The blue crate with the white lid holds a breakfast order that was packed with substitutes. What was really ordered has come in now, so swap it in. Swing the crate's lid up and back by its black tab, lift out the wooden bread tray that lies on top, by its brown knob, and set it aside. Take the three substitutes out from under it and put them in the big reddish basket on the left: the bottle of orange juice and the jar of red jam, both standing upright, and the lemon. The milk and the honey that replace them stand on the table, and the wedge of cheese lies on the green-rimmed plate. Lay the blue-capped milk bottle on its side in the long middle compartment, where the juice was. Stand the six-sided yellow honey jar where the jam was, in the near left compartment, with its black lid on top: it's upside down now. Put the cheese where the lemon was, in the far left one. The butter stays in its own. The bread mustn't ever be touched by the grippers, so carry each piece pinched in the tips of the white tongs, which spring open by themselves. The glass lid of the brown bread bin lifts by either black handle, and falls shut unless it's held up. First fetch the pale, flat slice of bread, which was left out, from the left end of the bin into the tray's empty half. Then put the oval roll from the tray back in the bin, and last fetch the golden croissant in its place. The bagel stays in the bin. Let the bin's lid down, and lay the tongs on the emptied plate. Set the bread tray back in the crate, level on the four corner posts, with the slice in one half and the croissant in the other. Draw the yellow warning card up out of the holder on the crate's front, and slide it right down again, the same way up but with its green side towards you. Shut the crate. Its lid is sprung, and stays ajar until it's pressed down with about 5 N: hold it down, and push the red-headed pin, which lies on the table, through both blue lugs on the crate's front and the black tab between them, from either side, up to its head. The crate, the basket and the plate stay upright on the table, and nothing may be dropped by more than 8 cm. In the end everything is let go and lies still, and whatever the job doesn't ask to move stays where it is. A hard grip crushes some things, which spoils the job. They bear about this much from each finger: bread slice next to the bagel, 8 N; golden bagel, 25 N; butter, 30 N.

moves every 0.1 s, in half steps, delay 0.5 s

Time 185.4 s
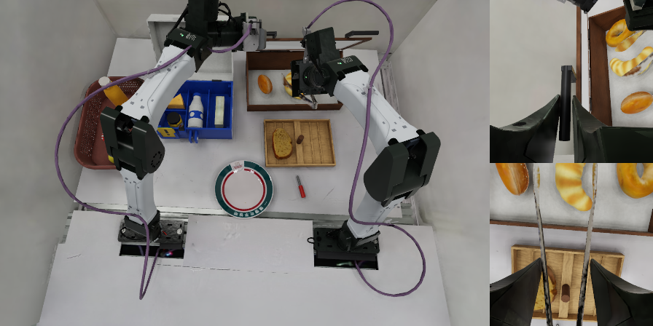C572 R548670371498581559600497508054 L512633389592526529502572430011

R506488498506502500500
R506488498506502500500
R506488498506502500500
R506488498506502500500
R506486498506500500500
R504484502508500501500
R500484504506500502500
R498492504
hold
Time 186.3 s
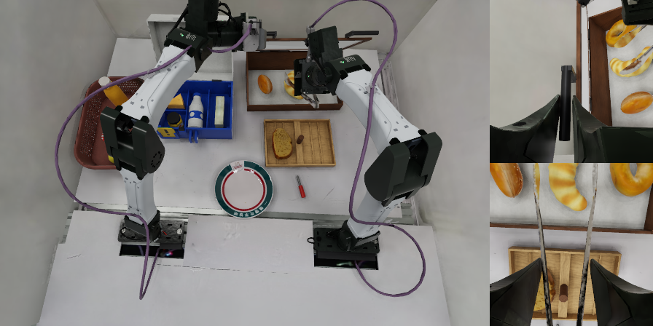C572 R548671371499581558600496507054 L512633389592526529502572430011

hold
R500504502
hold
hold
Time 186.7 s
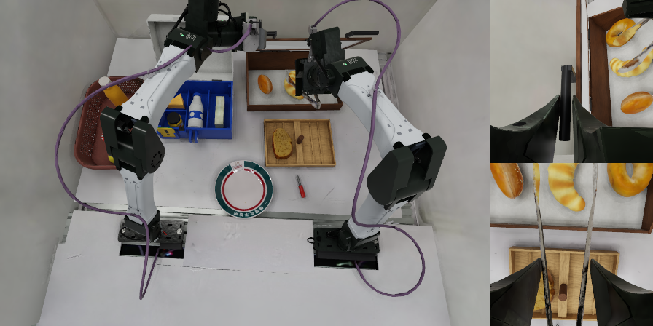C572 R548668371498579561600497507054 L512633389592526529502572430011

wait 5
R495520512504494502500
R492536521508490503500
R493554519506490504500
R496570506500490502500
R500566500498494502500
R498562500
R498556498496496500500
R496552496496494500500
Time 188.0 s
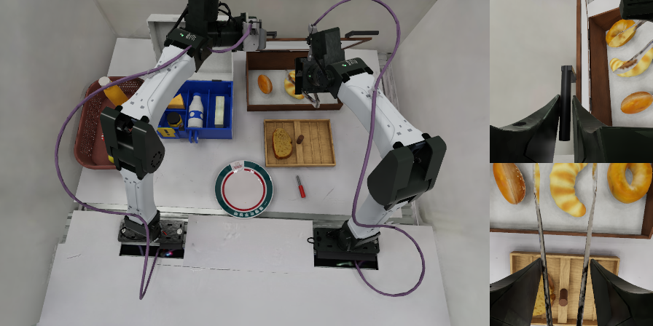C572 R548672373497577564600497508054 L512633389592526529502572430011

R496546496496494500500
R497546492496496500500
R497542492494496500500
R497540492494496500500
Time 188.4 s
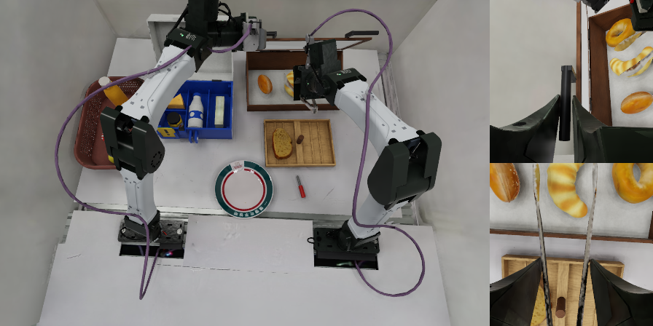C572 R548678372497577563600497509054 L512633389592526529502572430011

R497538492494496500500
R499538488494496500500
R499534488494496500500
R499530488494496500500
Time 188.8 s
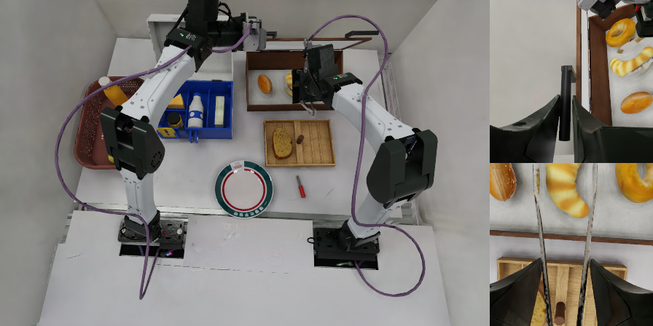C572 R548681373497577563600497509054 L512633389592526529502572430011

R497526490494496500500
R497524490494496500500
R499524490494496500500
R499524490494496500500
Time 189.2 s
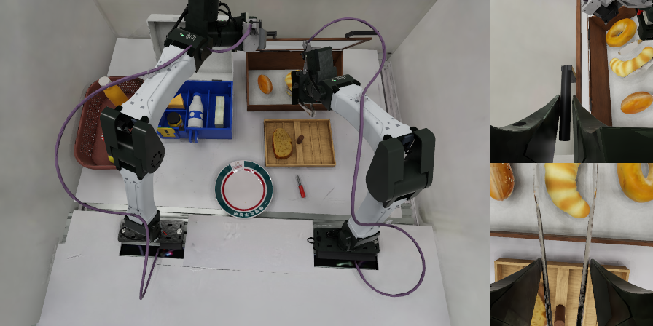C572 R548683372497578563600497509054 L512633389592526529502572430011

R499518492
R500508498
hold
hold
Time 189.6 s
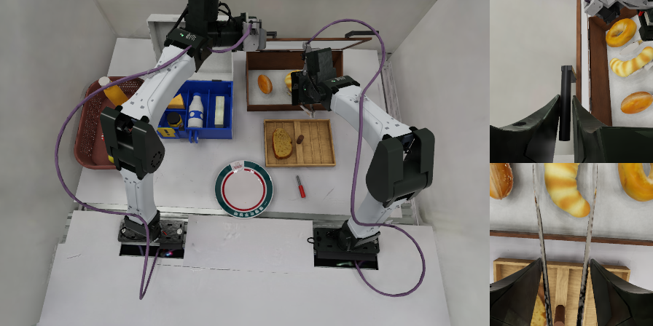C572 R548684372496578563599497510054 L512633389592526529502572430011

hold
hold
hold
R500498500500500500466
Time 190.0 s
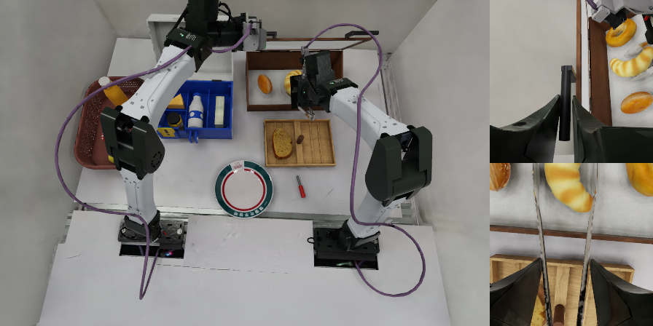C572 R548687371495579561599497511054 L512633389592526529502572430011

R500498502500500500466
R500498500500500500474
R500498500500500500482
R500496500500500500483
R500496500500500500483
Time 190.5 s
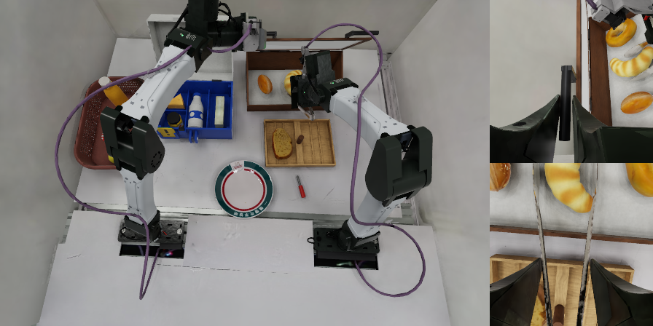C572 R548687371495579561599497511047 L512633389592526529502572430011

hold
hold
R503478488494500498490
R508458475488500497490
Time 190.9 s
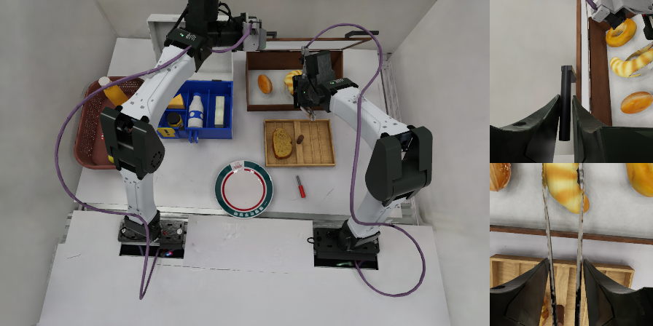C572 R548687371495579561599497511039 L512633389592526529502572430011

R508430475488500497490
R506408479492500497490
R505392482500502500490
R502384478506502502490
R508402443508502501490
R511414415510504503490
R519434386510504503490
R518460366504504500490
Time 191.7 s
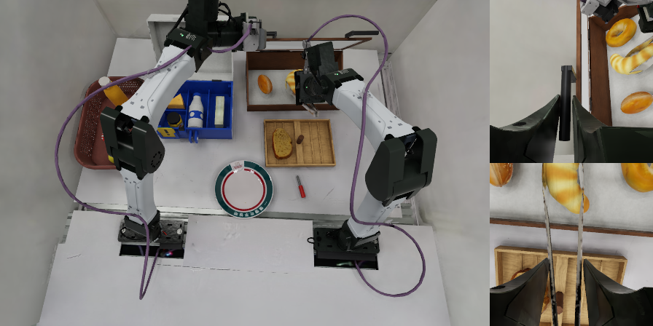C572 R549678370496582557599497511039 L512633389592526529502572430011

R516480364
R516490368498502498490
R526500372
R534504371498502498490
